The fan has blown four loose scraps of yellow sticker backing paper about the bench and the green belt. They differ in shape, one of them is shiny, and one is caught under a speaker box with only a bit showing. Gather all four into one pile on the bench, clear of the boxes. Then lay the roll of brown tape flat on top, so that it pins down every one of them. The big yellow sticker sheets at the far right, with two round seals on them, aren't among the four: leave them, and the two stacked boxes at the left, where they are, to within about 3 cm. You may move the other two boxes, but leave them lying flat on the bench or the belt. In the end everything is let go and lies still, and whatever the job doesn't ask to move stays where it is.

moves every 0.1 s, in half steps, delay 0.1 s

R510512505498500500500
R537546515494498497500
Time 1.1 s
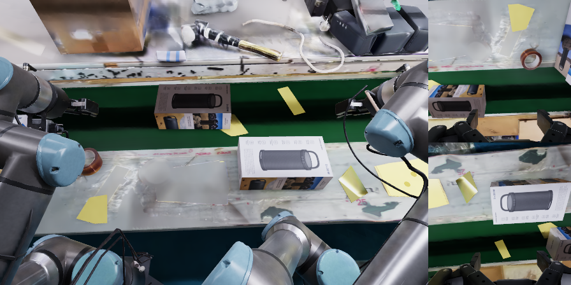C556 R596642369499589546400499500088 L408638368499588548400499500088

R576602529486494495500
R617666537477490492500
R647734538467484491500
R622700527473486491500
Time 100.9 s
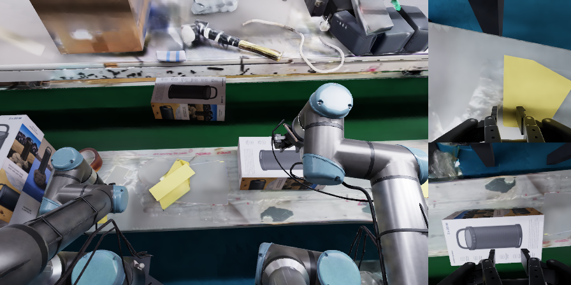C556 R558672360500597526400500500044 L394741345500600500403500476032

hold
L500498502500500500481
L500498502500500500492
L500500502500500500492
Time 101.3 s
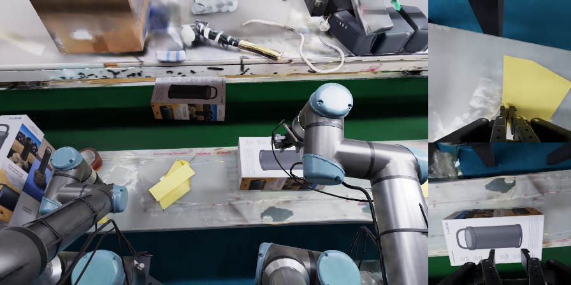C556 R558672360500597526400500500044 L394741345500600500403500476008

L500500500500500500492
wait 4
L525478512
L548444525
L548444525
L538454520
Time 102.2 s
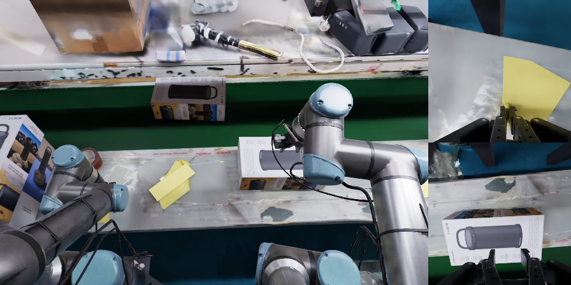C556 R558672360500597526400500500044 L397737347500600500403500476008

L523472510
L512488505
L500500500
L500500500
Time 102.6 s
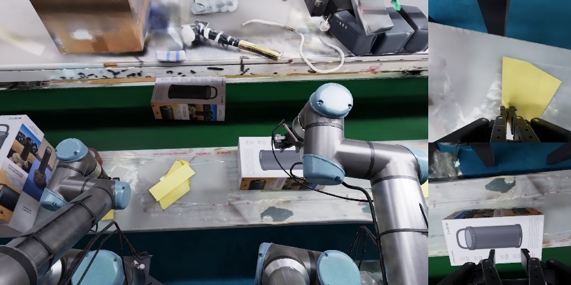C556 R558672360500597526400500500044 L400734348500600500403500476008

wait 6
L511498509500504500492
L545496536500512500492
L596492571500526500492
L659488603500540500492
L726486621500552500492
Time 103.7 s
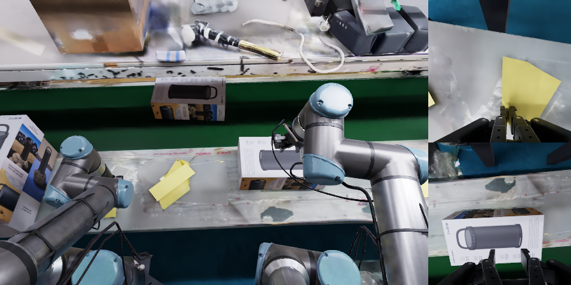C556 R558672360500597526400500500044 L407734353500600500402500483008

L694490598500544500492
L733492590500550500492
L761496570500552502492
L712498550500542500492
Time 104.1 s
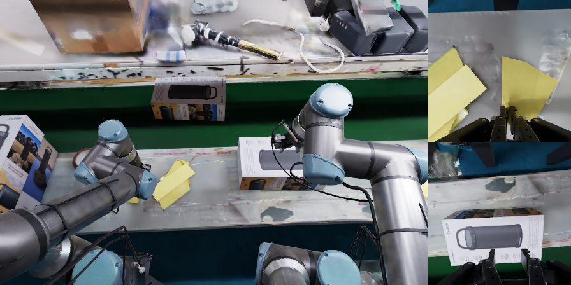C556 R558672360500597526400500500044 L429733365500600500400500501008

L728500533500544502492
L713502516500540500492
L682504507500534500492
L633504500500524500492
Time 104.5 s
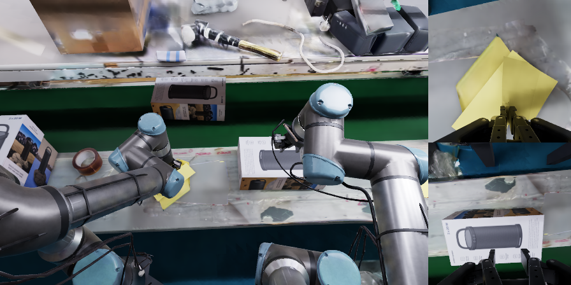C556 R558672360500597526400500500044 L459733370500600500402500521008

L582502500500514500492
L546500498500508500492
L524500500
L512500501
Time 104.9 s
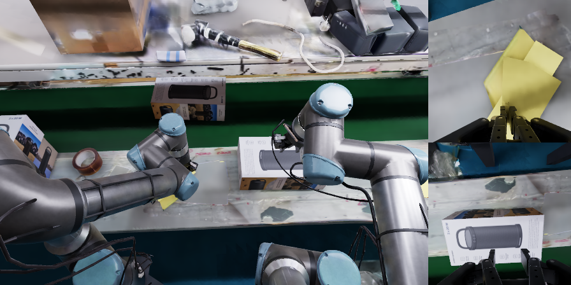C556 R558672360500597526400500500044 L469733370500600500404500527008

L506500501
hold
hold
hold
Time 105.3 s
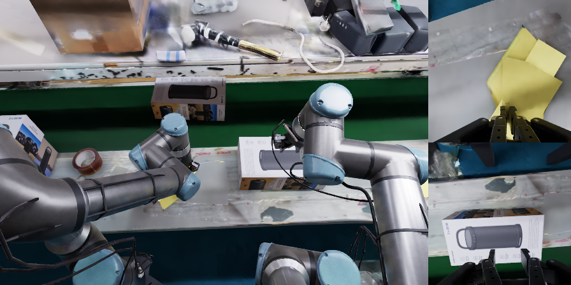C556 R558672360500597526400500500044 L470733370500600500404500528008

hold
hold
L498498500500500500536
L498496500500500500536
L498492500500500500536
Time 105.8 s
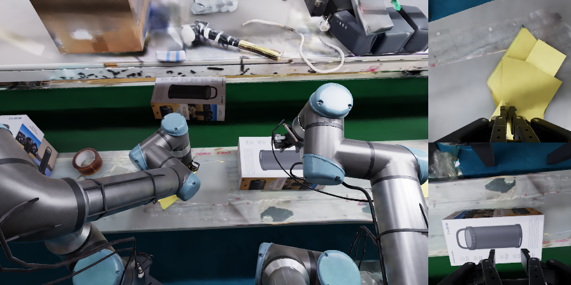C556 R558672360500597526400500500044 L470733370500600500404500528008

L500490500500500500536
L476460496500500500525
L455430492500500500510
L455436492
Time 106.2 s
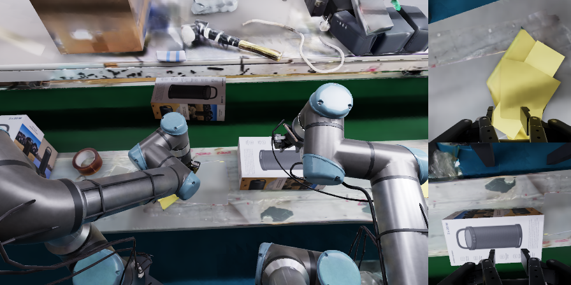C556 R558672360500597526400500500044 L468730370499600499404500528044

L465448493
L478468496
L488484497
L494492499
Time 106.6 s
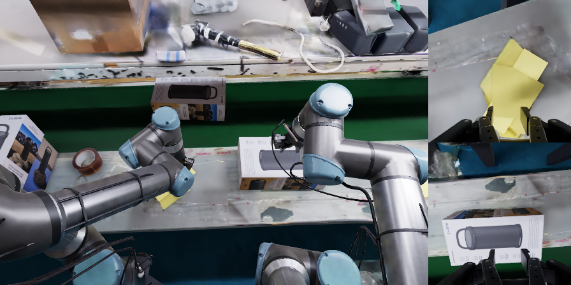C556 R558672360500597526400500500044 L464724369499600499404500528044

L498496500
hold
hold
hold
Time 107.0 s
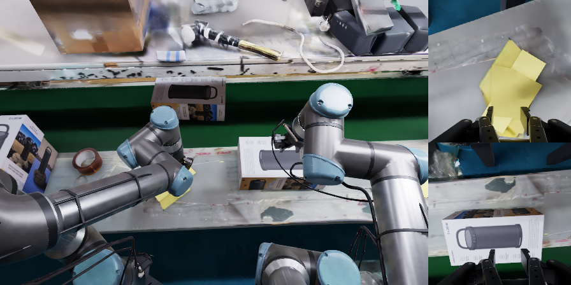C556 R558672360500597526400500500044 L464724369499600499404500528044

hold
L491500505
L466500521
L424500543
L372500562
L318500577
L270500581500498500500
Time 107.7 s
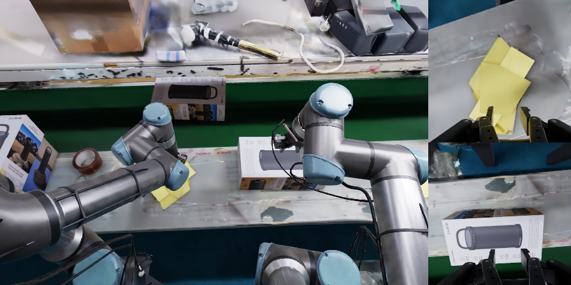C556 R558672360500597526400500500044 L453724374500600500404500528044

L310500561
L282500550
L262500536
L233500521
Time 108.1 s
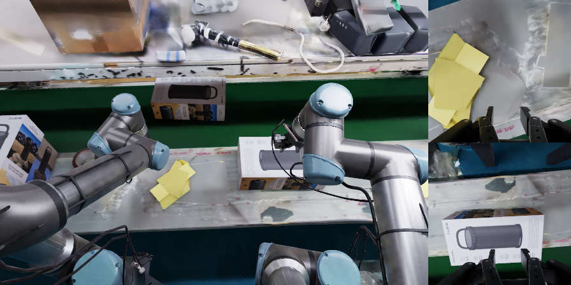C556 R558672360500597526400500500044 L428723382500600500404500527044

L284502510
L282502494
L295502481
L310502472500498500500
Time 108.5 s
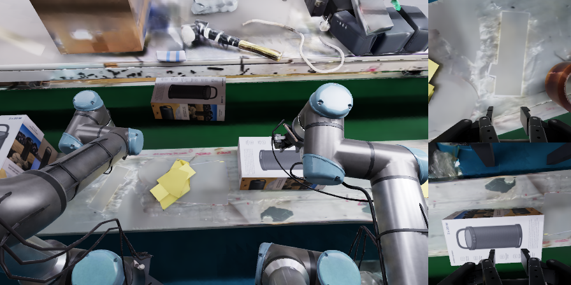C556 R558672360500597526400500500044 L400723384500600500404500527044

L346502472
L396502478
L439502484
L469502491
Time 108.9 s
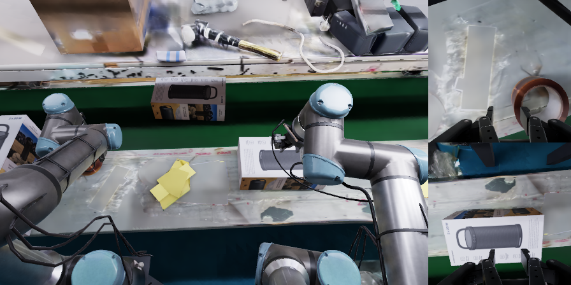C556 R558672360500597526400500500044 L384723381500600500404500526044

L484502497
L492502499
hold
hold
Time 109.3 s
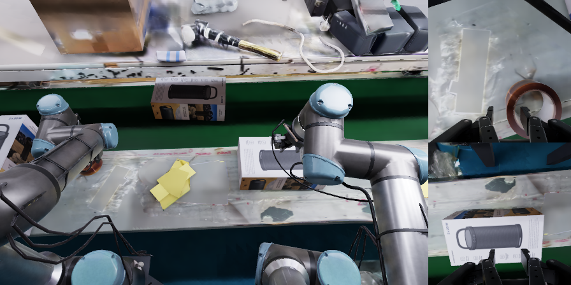C556 R558672360500597526400500500044 L381723380500600500403500526044

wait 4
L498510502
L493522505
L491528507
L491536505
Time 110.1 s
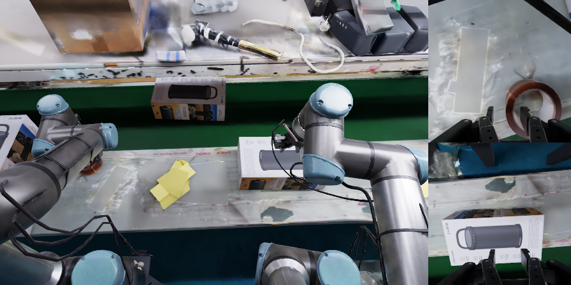C556 R558672360500597526400500500044 L380725381500600500403500526044

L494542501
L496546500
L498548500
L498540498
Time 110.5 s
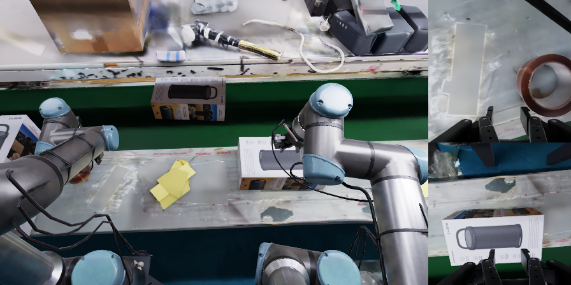C556 R558672360500597526400500500044 L379730382500600500403500526044

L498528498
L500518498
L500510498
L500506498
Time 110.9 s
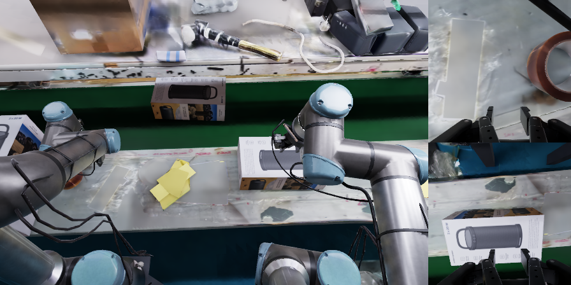C556 R558672360500597526400500500044 L379733382500600500403500526044

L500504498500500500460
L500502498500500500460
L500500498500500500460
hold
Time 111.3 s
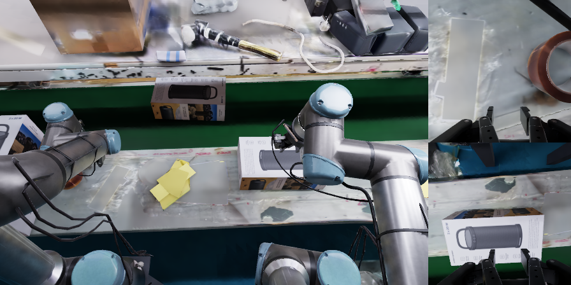C556 R558672360500597526400500500044 L379734381500600500403500526031

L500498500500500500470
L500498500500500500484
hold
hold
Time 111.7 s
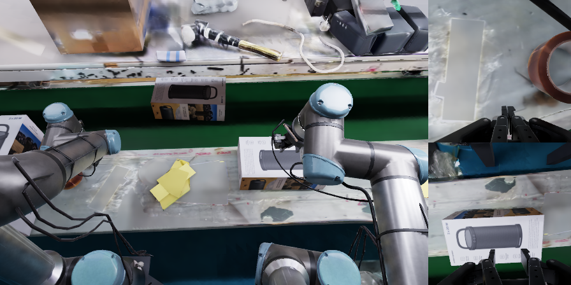C556 R558672360500597526400500500044 L379734381500600500403500526003

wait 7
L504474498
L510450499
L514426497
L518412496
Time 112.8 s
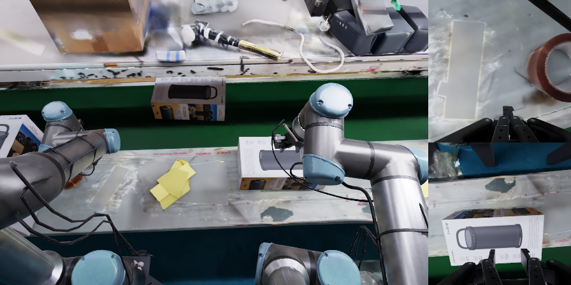C556 R558672360500597526400500500044 L380731381500600500403500526000

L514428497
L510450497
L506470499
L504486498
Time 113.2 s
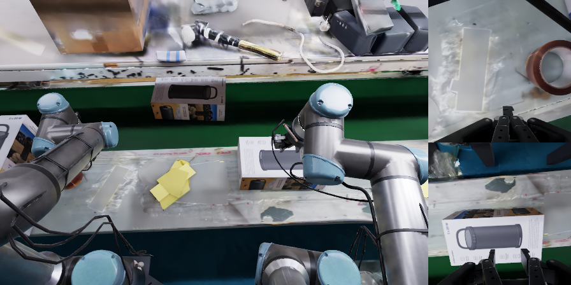C556 R558672360500597526400500500044 L381722381500600500403500526000

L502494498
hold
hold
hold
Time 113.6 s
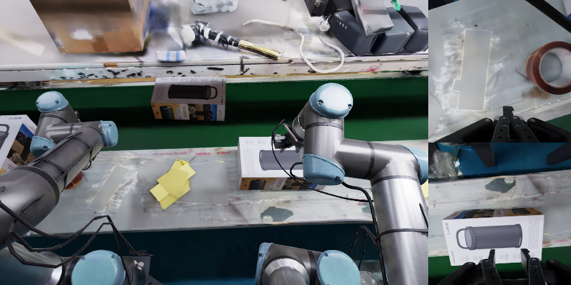C556 R558672360500597526400500500044 L382721381500600500403500526000

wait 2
L491502493500500500540
L481504486500500500540
L472504477500500500540
L466506473500500500540
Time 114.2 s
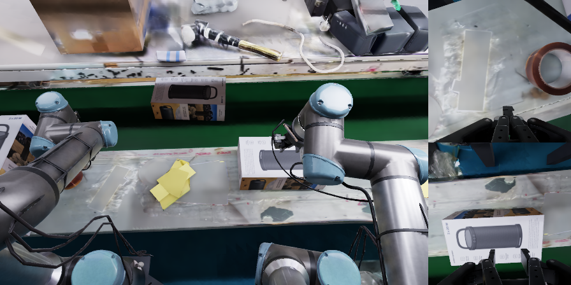C556 R558672360500597526400500500044 L380721380500600500403500526014

L463506470500500500530
L461506470500500500516
L461506470
L463506470
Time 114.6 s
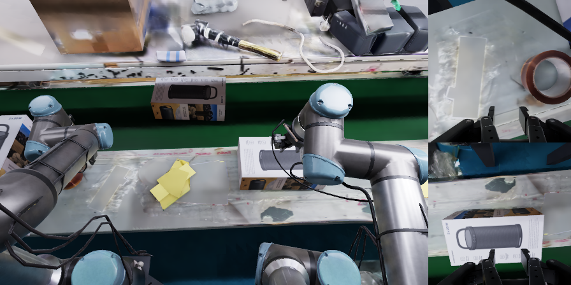C556 R558672360500597526400500500044 L376722376500600500403500526044

L464506473
L468504473
L470504475
L472504477
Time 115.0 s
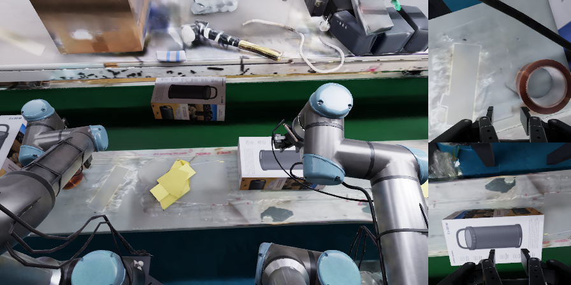C556 R558672360500597526400500500044 L372722373500600500403500526044

L474504479
L478504482
L479504484
L481504486
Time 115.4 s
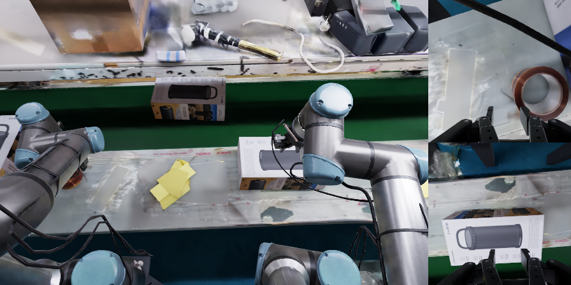C556 R558672360500597526400500500044 L369723371500600500403500526044

L483502486
L485502489
L485502489
L487502491
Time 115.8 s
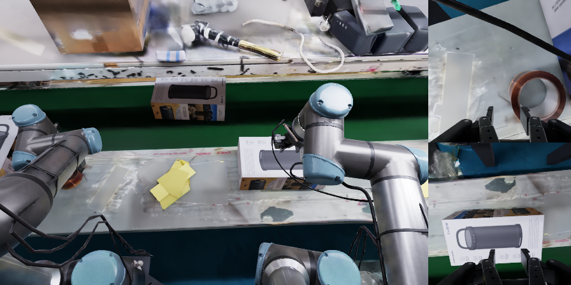C556 R558672360500597526400500500044 L367723369500600500403500526044

L489502491
L489502491
L491502493
L491502493
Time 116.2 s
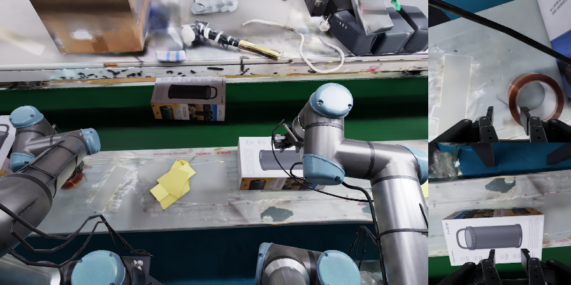C556 R558672360500597526400500500044 L366723368500600500403500526044

L493502493
L493502493
L493502493
L493500493
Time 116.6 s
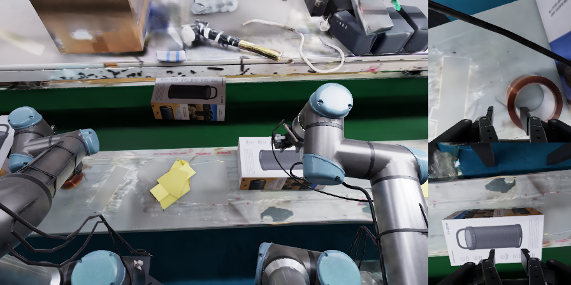C556 R558672360500597526400500500044 L365723367500600500403500526044

L492500495
L492500495
L492502495
L493502493
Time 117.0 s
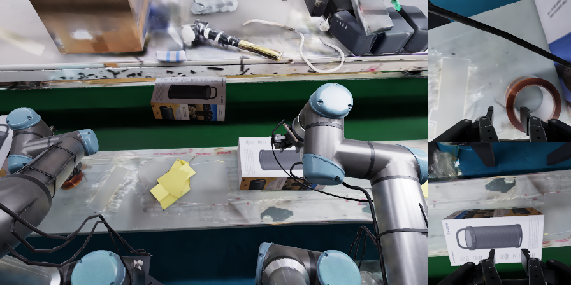C556 R558672360500597526400500500044 L364723367500600500403500526044

L493502493
L494502495
L496502498
L496500498
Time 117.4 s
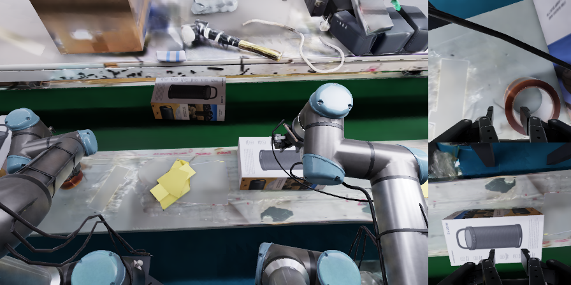C556 R558672360500597526400500500044 L364723366500600500403500526044

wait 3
L496512498
L492522497
L490528497
L492536497
L496542498
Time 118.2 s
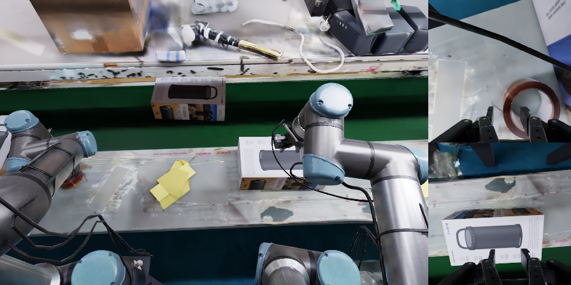C556 R558672360500597526400500500044 L363726366500600500403500526044

L498546498
L500548498
L500540500
L500530500
